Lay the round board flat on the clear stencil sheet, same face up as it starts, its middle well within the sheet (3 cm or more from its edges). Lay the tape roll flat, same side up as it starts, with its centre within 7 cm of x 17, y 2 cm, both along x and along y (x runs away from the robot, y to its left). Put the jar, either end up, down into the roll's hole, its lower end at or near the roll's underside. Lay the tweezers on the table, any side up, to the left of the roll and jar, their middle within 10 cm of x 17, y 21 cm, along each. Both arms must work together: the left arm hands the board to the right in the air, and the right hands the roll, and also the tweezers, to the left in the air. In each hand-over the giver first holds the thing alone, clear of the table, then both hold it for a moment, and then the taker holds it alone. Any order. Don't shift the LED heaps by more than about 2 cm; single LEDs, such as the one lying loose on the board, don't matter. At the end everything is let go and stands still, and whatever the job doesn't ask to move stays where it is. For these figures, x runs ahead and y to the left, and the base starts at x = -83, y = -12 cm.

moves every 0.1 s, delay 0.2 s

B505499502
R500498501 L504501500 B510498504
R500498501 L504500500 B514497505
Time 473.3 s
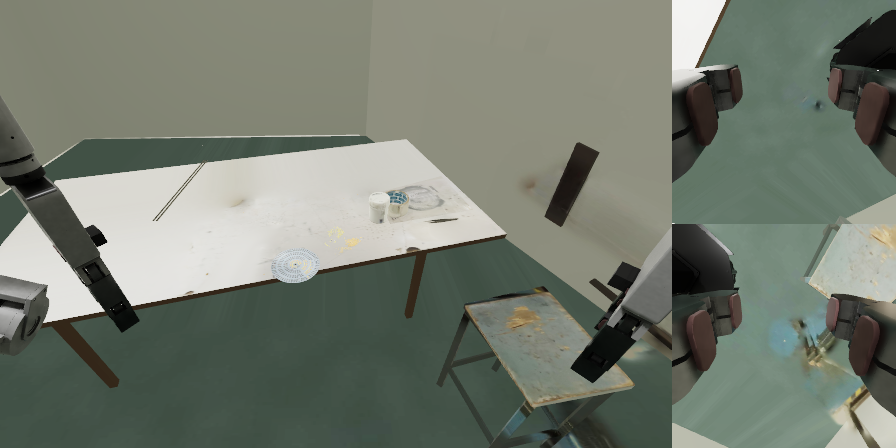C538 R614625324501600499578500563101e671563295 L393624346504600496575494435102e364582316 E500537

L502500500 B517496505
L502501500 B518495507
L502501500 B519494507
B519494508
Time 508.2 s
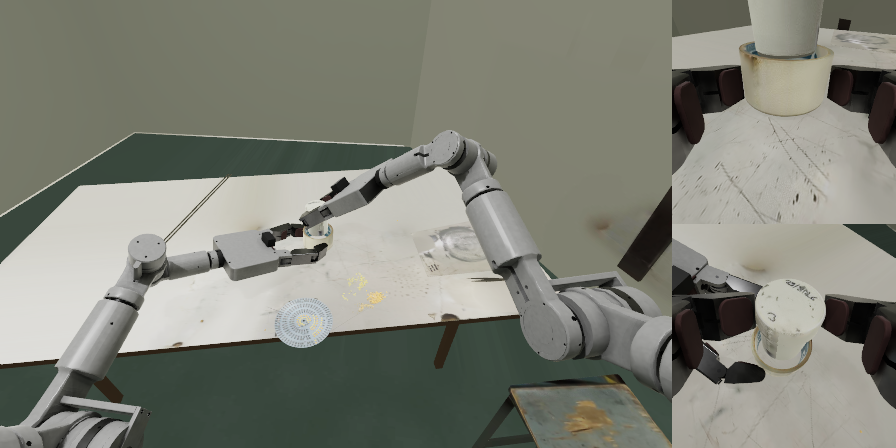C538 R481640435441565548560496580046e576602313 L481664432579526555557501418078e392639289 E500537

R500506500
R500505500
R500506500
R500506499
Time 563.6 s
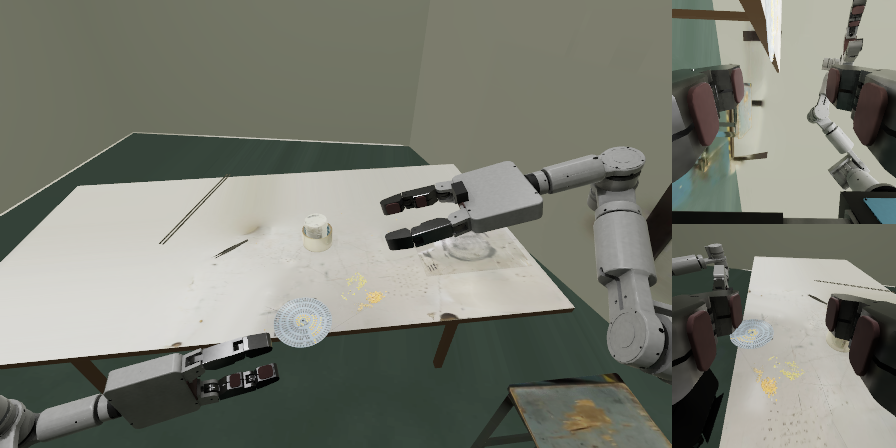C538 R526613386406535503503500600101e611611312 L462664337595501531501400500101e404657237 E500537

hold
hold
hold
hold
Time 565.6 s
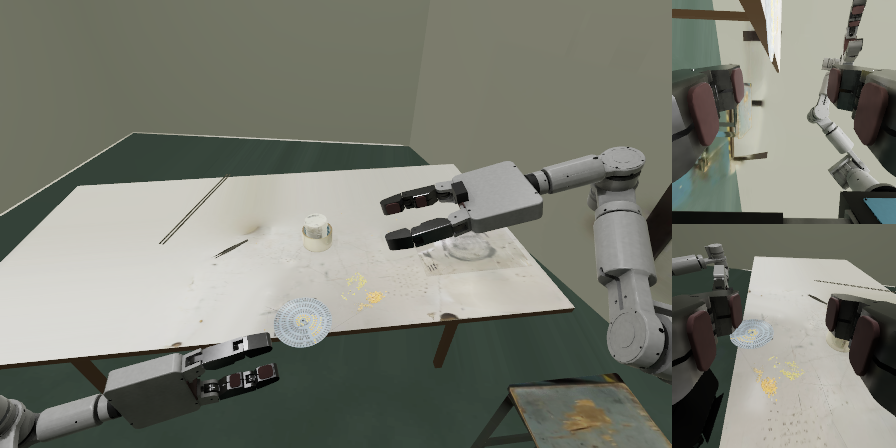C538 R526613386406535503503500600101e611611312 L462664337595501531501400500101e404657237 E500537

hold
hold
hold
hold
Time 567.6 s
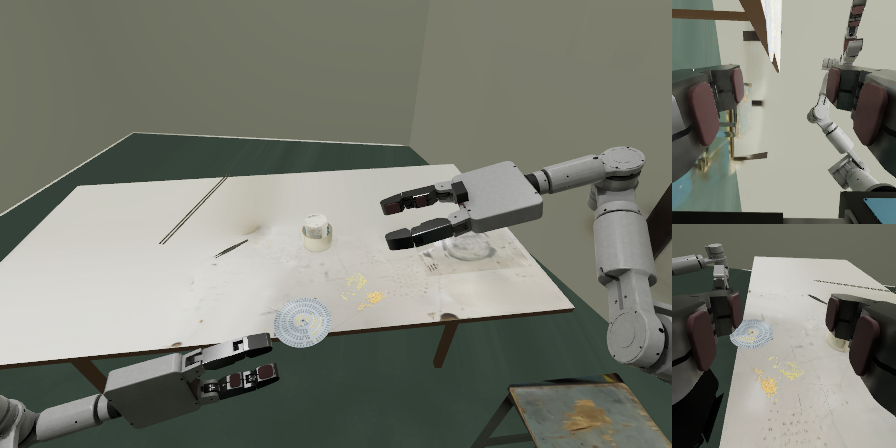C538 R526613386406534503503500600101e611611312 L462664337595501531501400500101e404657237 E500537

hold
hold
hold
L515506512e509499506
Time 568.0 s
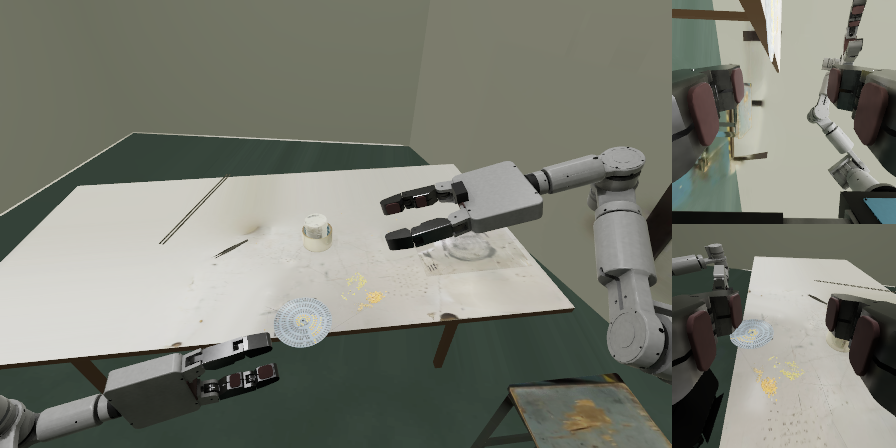C538 R526613386406534503503500600101e611611312 L462664337595501531501400500101e404657237 E500537

L546517533e524496519
L555516535e527495521
L530505516e515497510
L507500503
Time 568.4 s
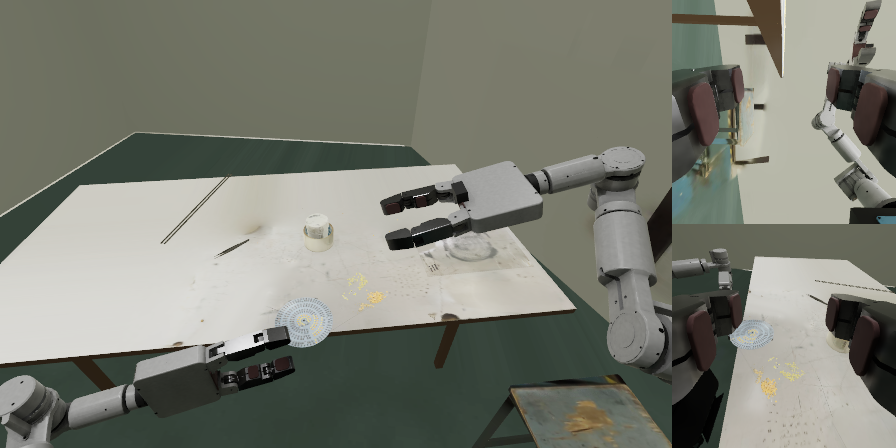C538 R526613386406535503504500600101e611611312 L473669345595501531501400500101e408656241 E500537

hold
hold
hold
hold
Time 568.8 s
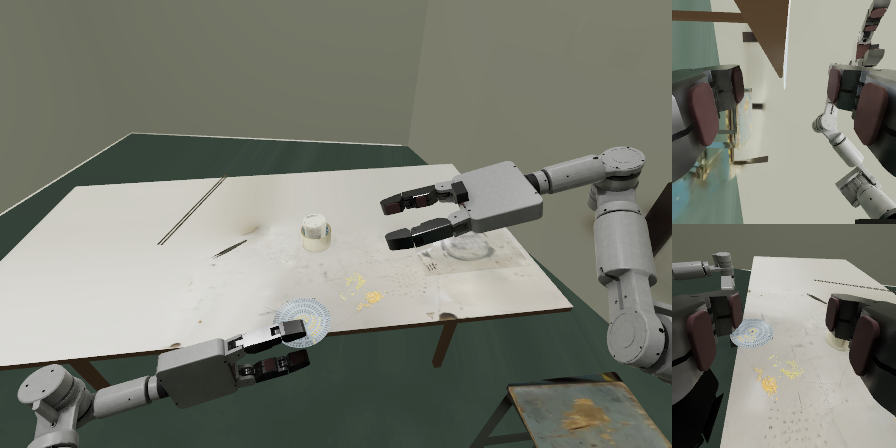C538 R526613386406535503503500600101e611611312 L478669348595500531500400500100e412656244 E500537

hold
hold
hold
hold
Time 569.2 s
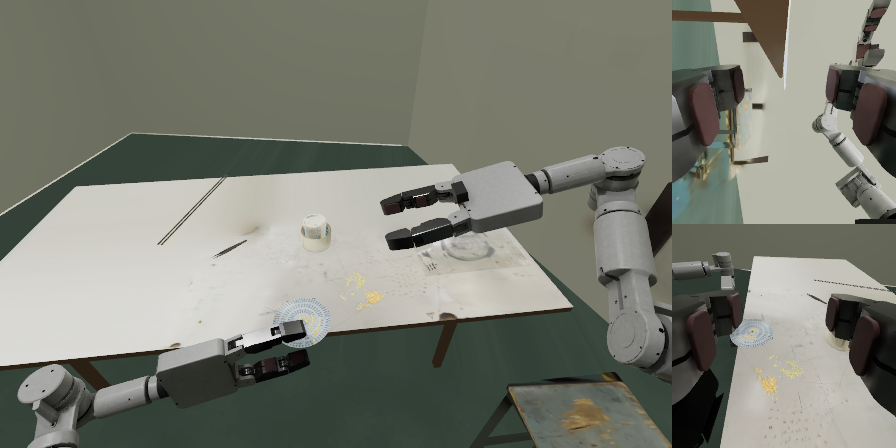C538 R526613386406535503503500600101e611611312 L478669348595500531500400500101e412656244 E500537

hold
hold
hold
hold
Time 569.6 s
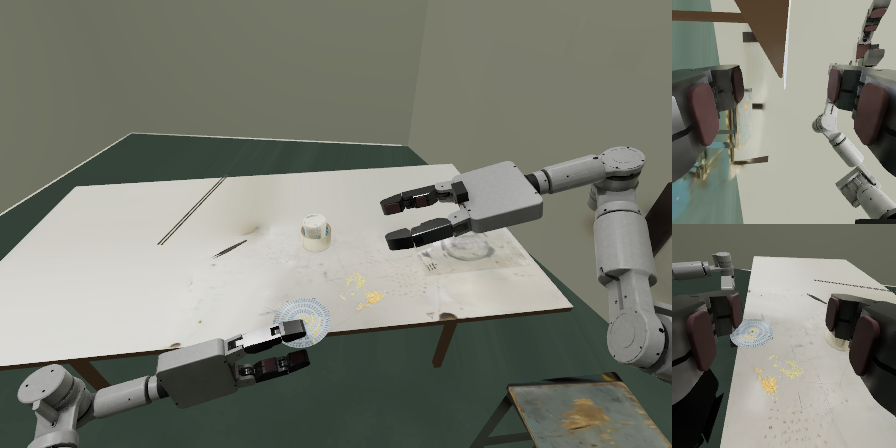C538 R526613386406535503503500600101e611611312 L478669348595500531500400500099e412656244 E500537

hold
hold
hold
hold
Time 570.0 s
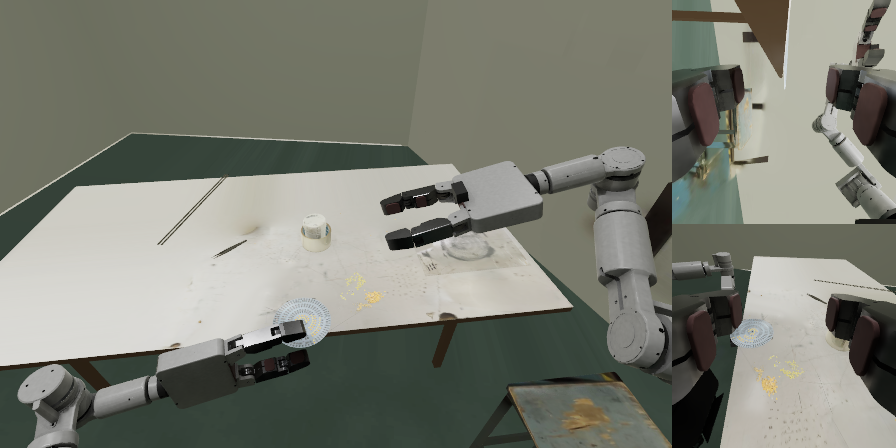C538 R526613386406535503503500600101e611611312 L478669348595500531500400500102e412656244 E500537

hold
hold
hold
hold
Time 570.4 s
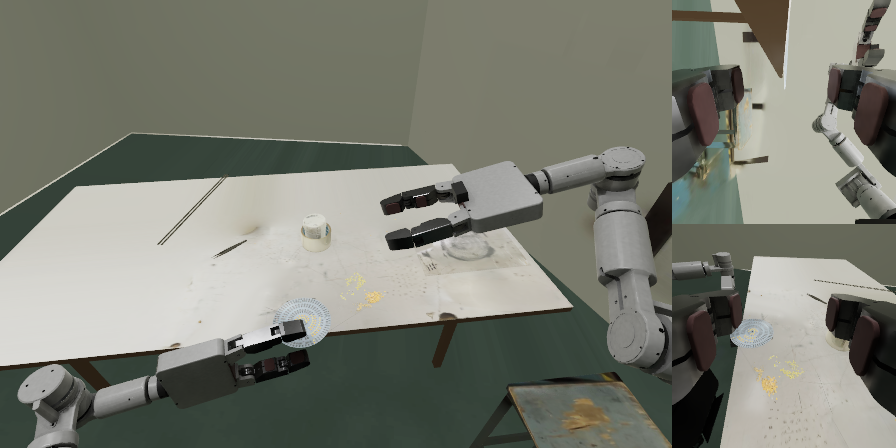C538 R526613386406535503503500600101e611611312 L478669348595500531500400500099e412656244 E500537

hold
hold
hold
hold
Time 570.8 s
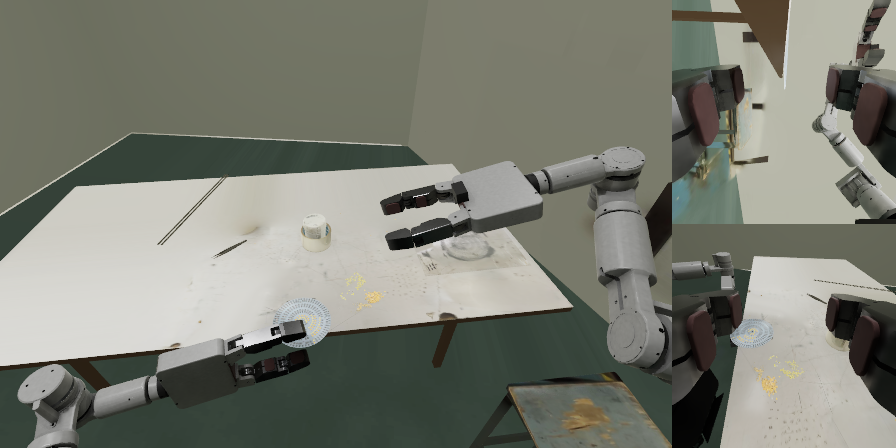C538 R526613386406535503503500600101e611611312 L478669348595500531500400500101e412656244 E500537

hold
hold
hold
hold
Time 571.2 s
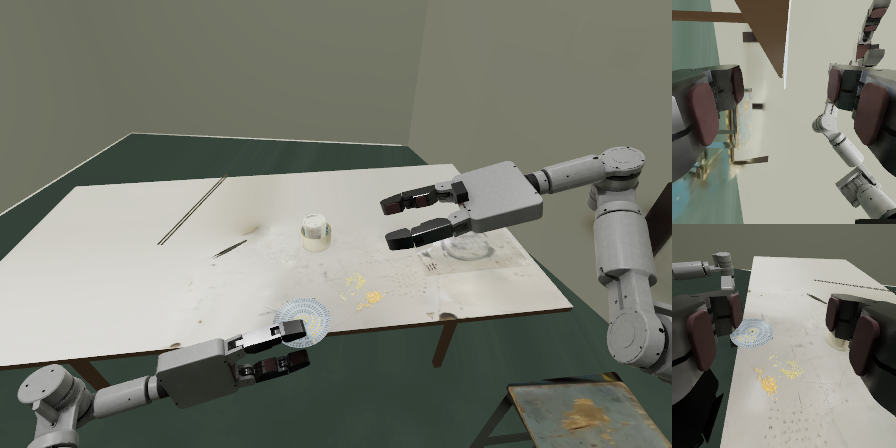C538 R526613386406535503503500600101e611611312 L478669348595500531500400500101e412656244 E500537

hold
hold
hold
hold
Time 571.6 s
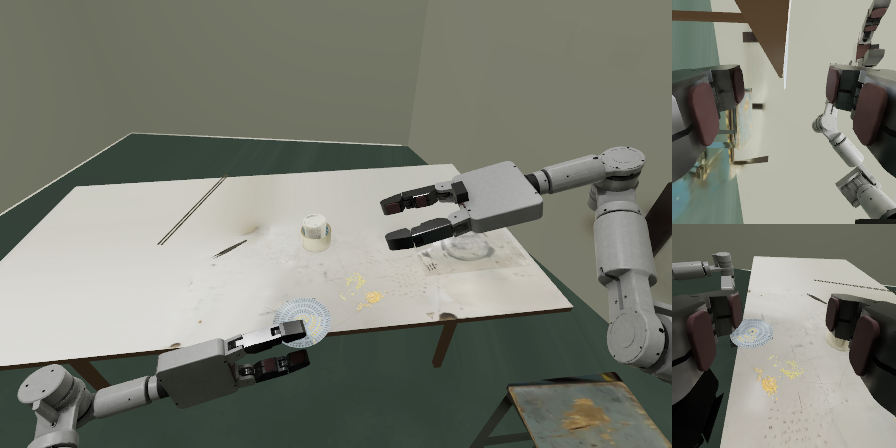C538 R526613386406535503503500600101e611611312 L478669348595500531500400500101e412656244 E500537

hold
hold
hold
hold
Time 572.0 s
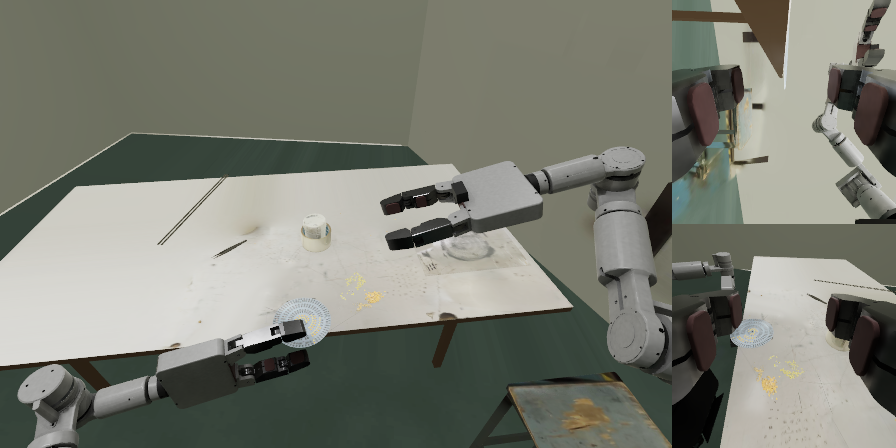C538 R526613386406535503503500600101e611611312 L478669348595500531500400500101e412656244 E500537

hold
hold
hold
hold
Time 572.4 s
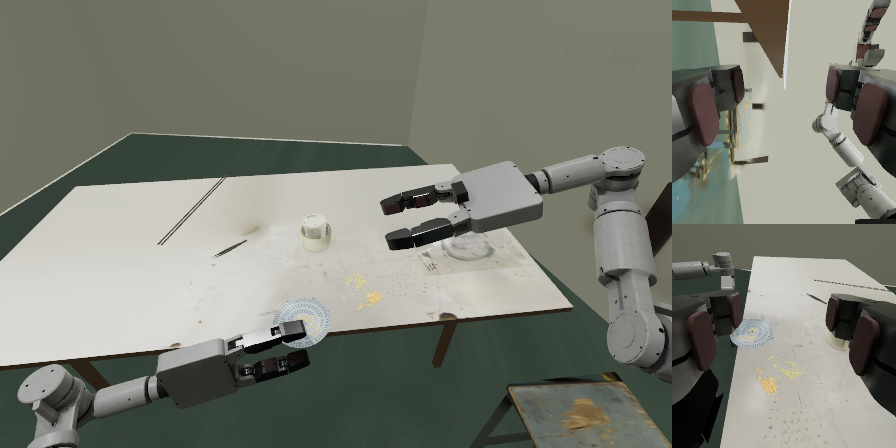C538 R526613386406535503503500600101e611611312 L478669348595500531500400500101e412656244 E500537

hold
hold
hold
hold
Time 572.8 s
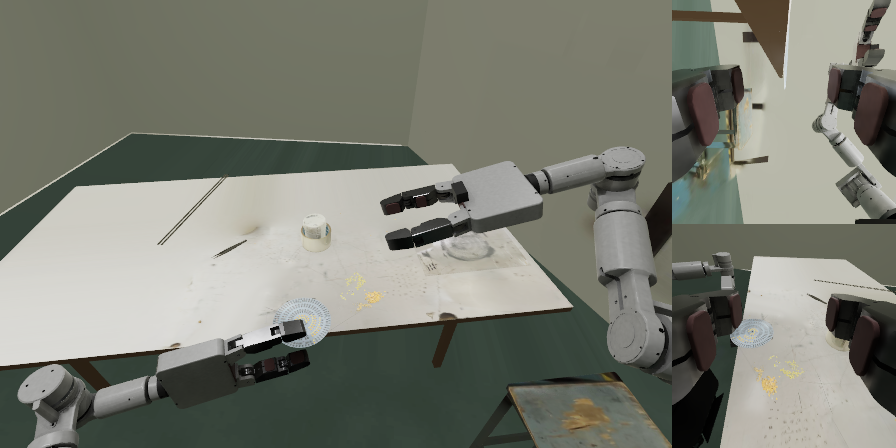C538 R526613386406535503503500600101e611611312 L478669348595500531500400500101e412656244 E500537

hold
hold
hold
hold
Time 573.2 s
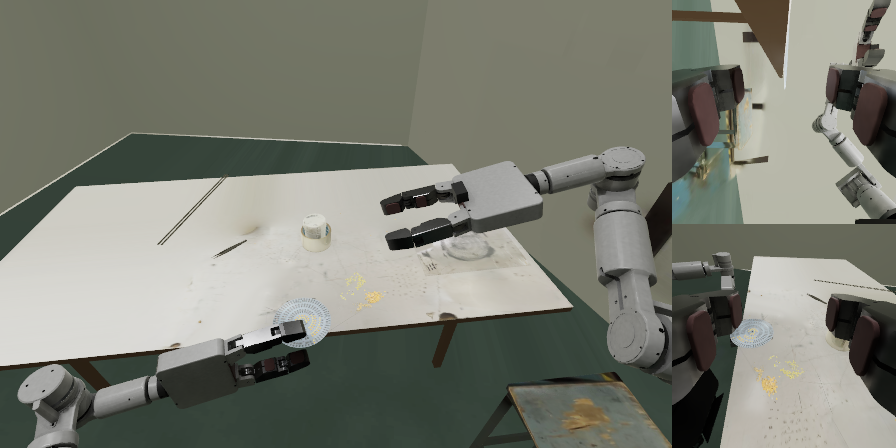C538 R526613386406535503503500600101e611611312 L478669348595500531500400500101e412656244 E500537

hold
hold
hold
hold
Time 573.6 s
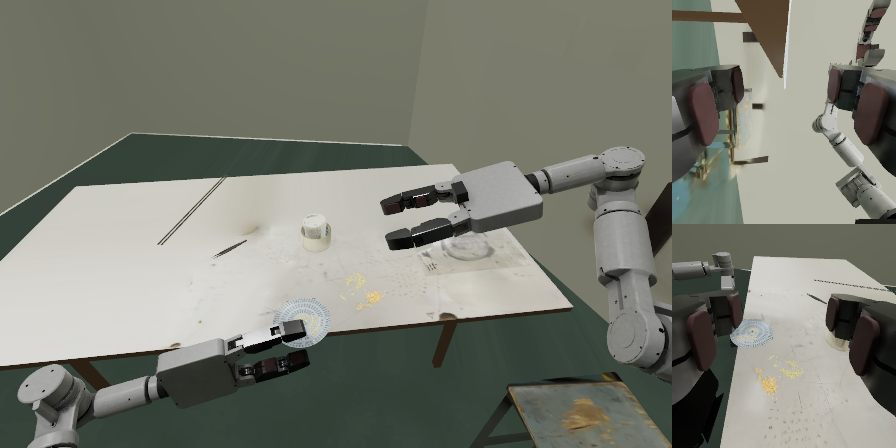C538 R526613386406535503503500600101e611611312 L478669348595500531500400500101e412656244 E500537

hold
hold
hold
hold
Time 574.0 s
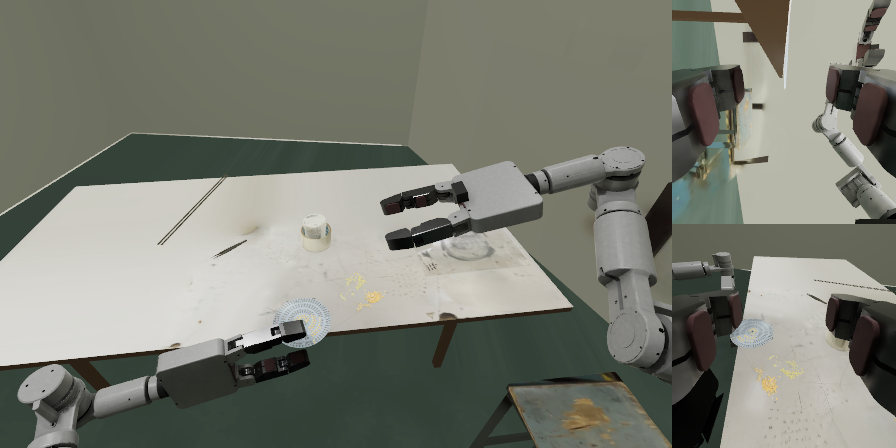C538 R526613386406535503503500600101e611611312 L478669348595500531500400500101e412656244 E500537

hold
hold
hold
hold
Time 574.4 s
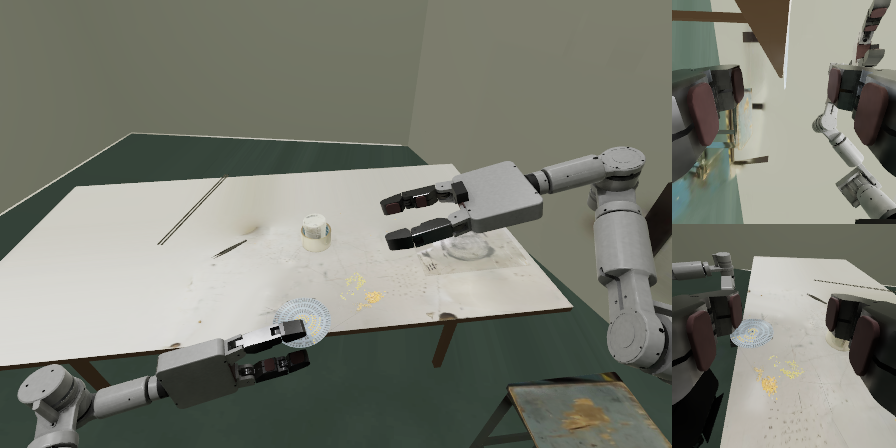C538 R526613386406535503503500600101e611611312 L478669348595500531500400500101e412656244 E500537

hold
hold
L499499502500500500460
L499498504500500500460
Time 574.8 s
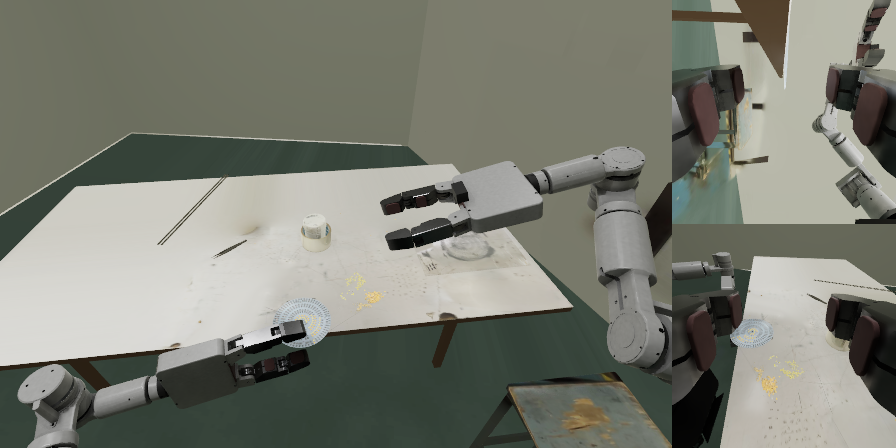C538 R526613386406535503503500600101e611611312 L478669348595500531500400500101e411656244 E500537

L499499502500500500460e491502495
L500500500500500500460e492502494
L500501499500500500487
L500500500500500500490
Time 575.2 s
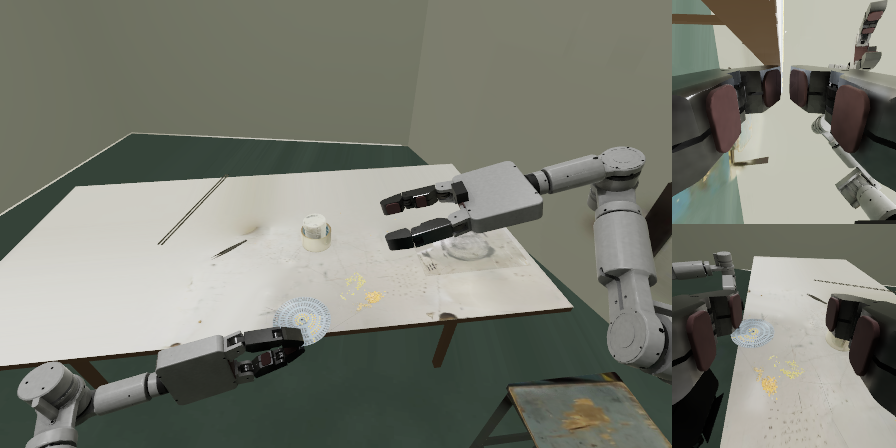C538 R526613386406535503503500600101e611611312 L477668349595500531500400499019e410656244 E500537

hold
L500499500500500500506
hold
hold
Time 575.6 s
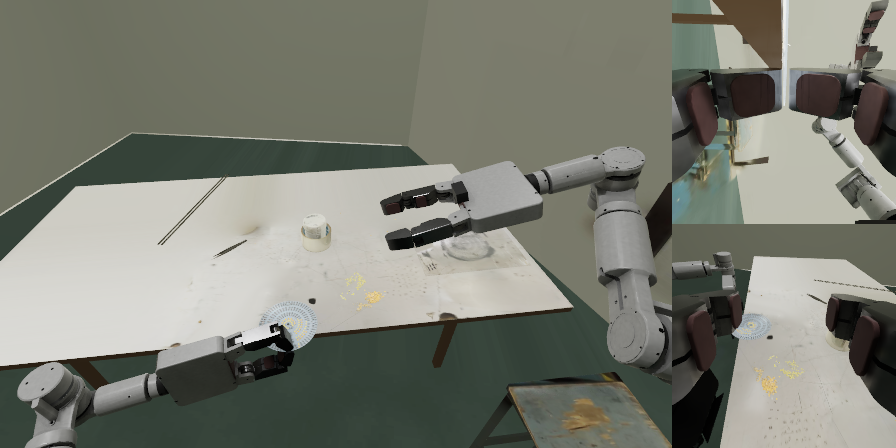C538 R526613386406535503503500600101e611611312 L477669349595500531500400499004e409656244 E500537

hold
hold
hold
hold
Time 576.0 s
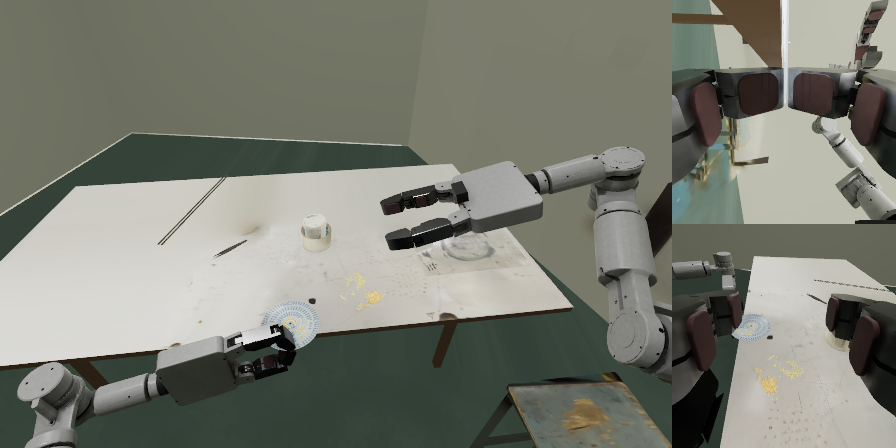C538 R526613386406535503503500600101e611611312 L477669349595500531500400499004e409656243 E500537

hold
L500486500
L500472500
L500481500e495502493
L500495500e492502493
L500502498
hold
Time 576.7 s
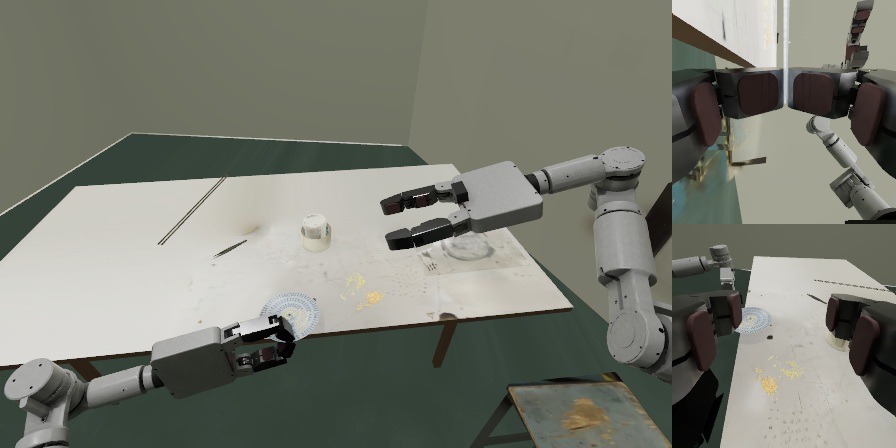C538 R526613386406535503503500600101e611611312 L477661349595500531500400499004e409656243 E500537

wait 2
L500484500
L500467500
L500460500e491502495
L500460500e521494516
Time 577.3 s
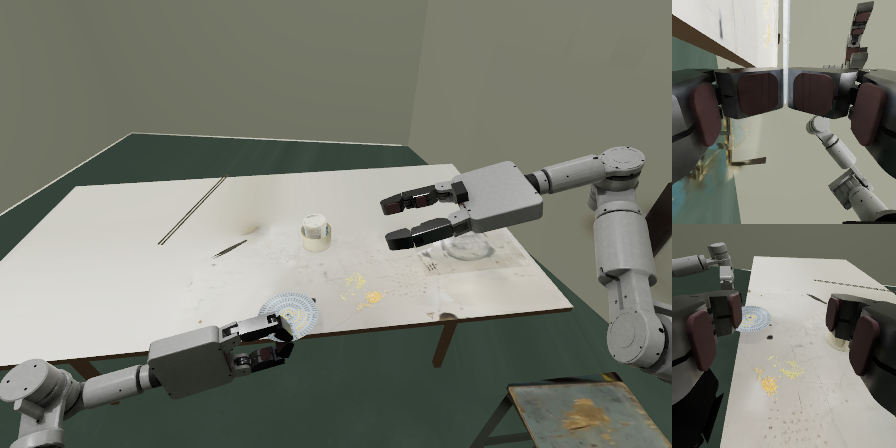C538 R526613386406535503503500600101e611611312 L477656349595501532501400500004e412655244 E500537

L500463499
L501455506e554455543
L502467504e519473518
L500489501
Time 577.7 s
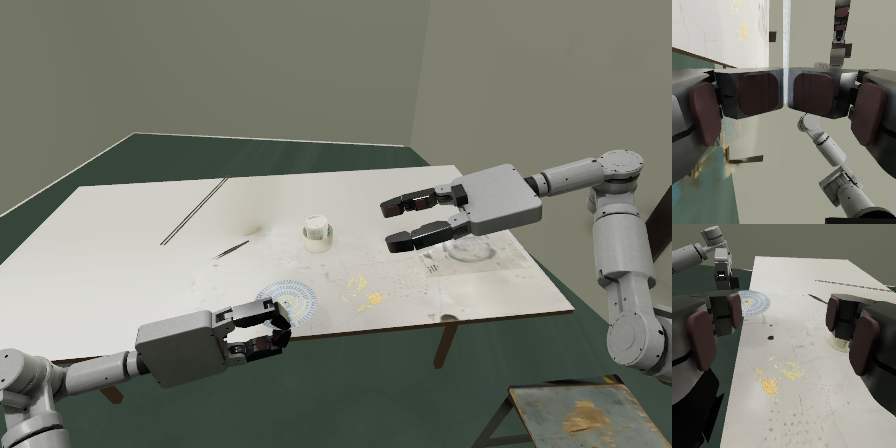C538 R526614385406534503503500600101e611611312 L477641348595500530500400500004e423650251 E500537

R500503500e500502501 Le500503503
R500506500e500506502 Le500507506
R500506500e500506502 Le500507506
R500504500e500505502 Le500507506
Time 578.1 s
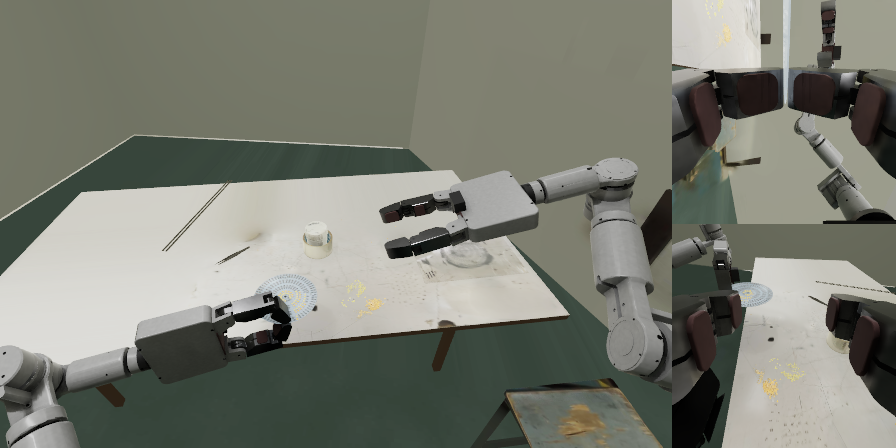C538 R528613387406535502502500600101e613608313 L479638351595500532500400499004e429643256 E500537

R500503500e500504503 Le500507506
Re500504503 Le500507506
Re501503503 Le500507506
Re500503503 Le500507506
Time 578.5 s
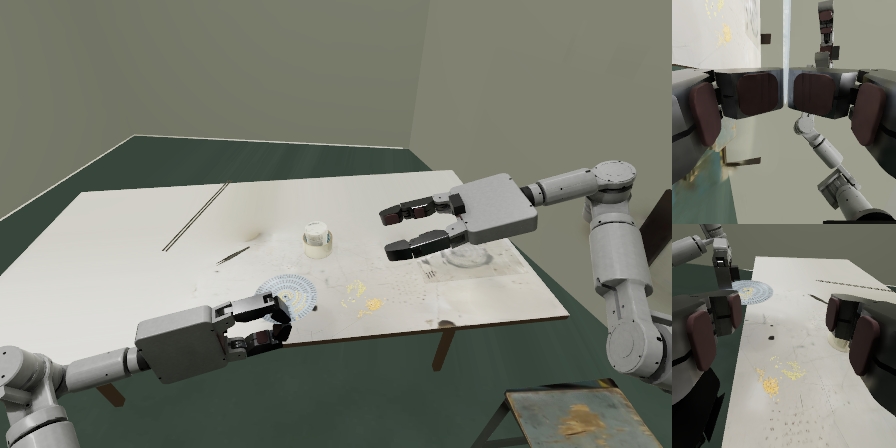C538 R528615387406535502502500600101e613609313 L479638351595500532501400499004e429643256 E500537

Re500503503 Le500507506
Re500503503 Le500507506
Re500503503 Le500507506
Re500503504 Le500507506
L503495508501501499500e493501504
L510483525503504498500e474504516
L519474540505507498500e453505530
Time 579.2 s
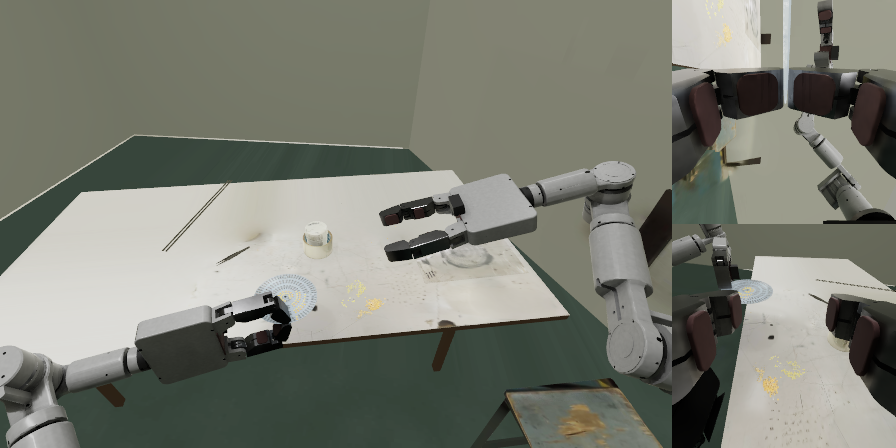C538 R528615387406535502502500600101e613609313 L479638351595500532500400499004e426644257 E500537

L525477545503509500500e439502539
L525491542498509502500e436495541
L520505535496506503500e444491535
L511510523496503503500e464492521
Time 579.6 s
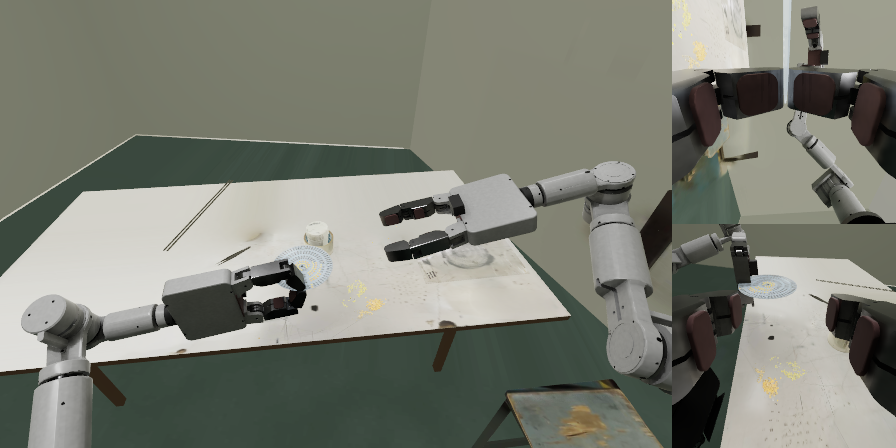C538 R528615387406535502502500600101e613609313 L489630370598497521498400497004e408644268 E500537

L503507508498501502500e486496508
hold
hold
hold
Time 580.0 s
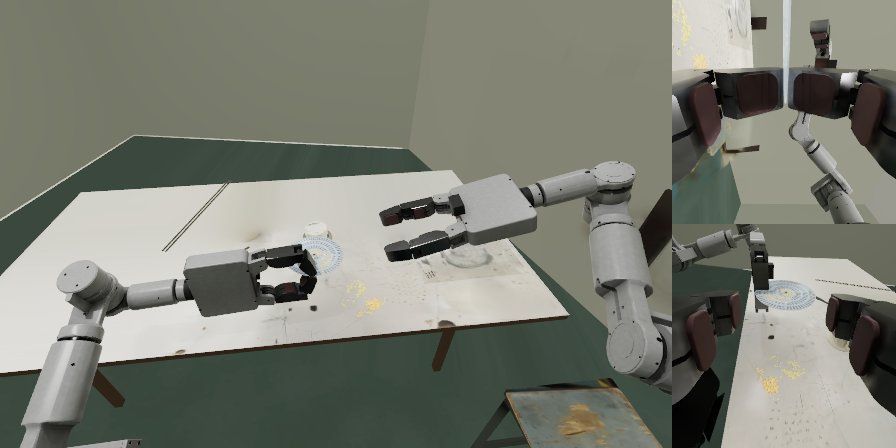C538 R528615387406535502502500600101e613609313 L491631376598500518500400499004e396642276 E500537

hold
R499499500498500501500e499498501
R498500501493502502500e495500501
R497501503487505504500e490503499
R495501504481508506500e486506498
R494504504475509507500e482507497
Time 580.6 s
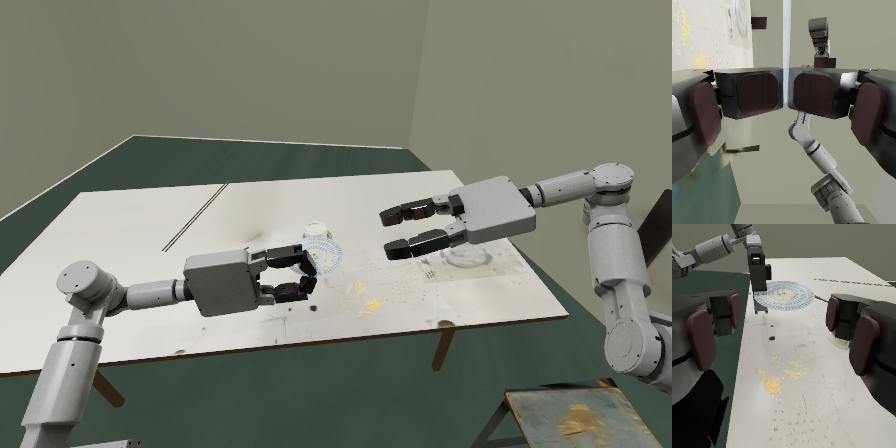C538 R528615388406533503505507600101e611609313 L491631376598500518500400499004e396642276 E500537

R492506503470510509500e479507497
R491507503467510510500e477508496
R491511501465509511500e477508495
R490511498463508512500e476508494
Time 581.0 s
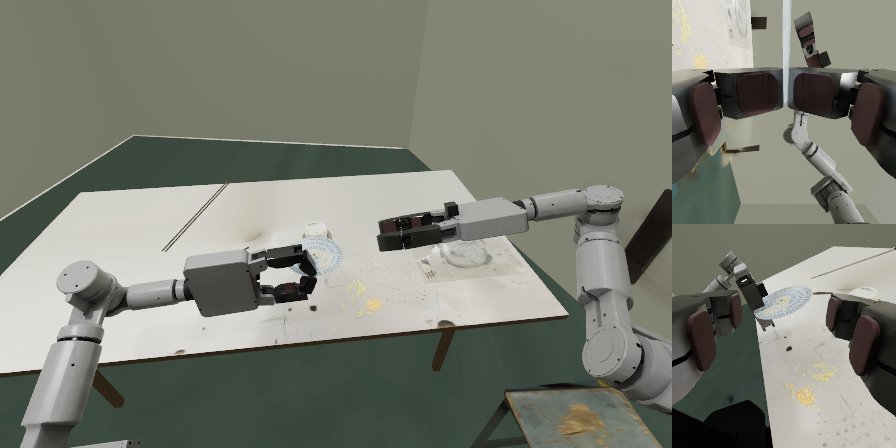C538 R525618390403524505517547587101e604613311 L491631376598500518500400499004e396642276 E500537

R489513496463507512500e476508493
R489513495464506512500e477508492
R489513493466505511500e479507492
R489511492470503510500e482505493
